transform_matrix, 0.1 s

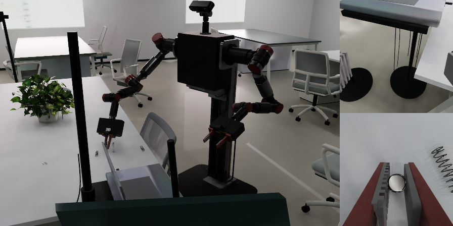R 630 -201 51, 49 30 -82, 52 -85 0, 10. L 443 400 220, 93 -1 -36, -1 -100 1, 70. Base. Camera 1539 1265 868, -65 -68 -34, -72 69 0
right matrix: 0.697 0.522 0.491 0.630 0.429 -0.853 0.298 -0.201 0.575 0.003 -0.818 0.051; gripper: 0.010
left matrix: 0.362 -0.007 0.932 0.443 0.008 -1.000 -0.010 0.400 0.932 0.011 -0.362 0.220; gripper: 0.070
base: 0.000 0.000 0.000

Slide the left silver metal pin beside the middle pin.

right matrix: 0.696 0.521 0.494 0.628 0.427 -0.853 0.299 -0.200 0.577 0.003 -0.817 0.048; gripper: 0.025
left matrix: 0.362 -0.006 0.932 0.443 0.008 -1.000 -0.010 0.400 0.932 0.011 -0.362 0.221
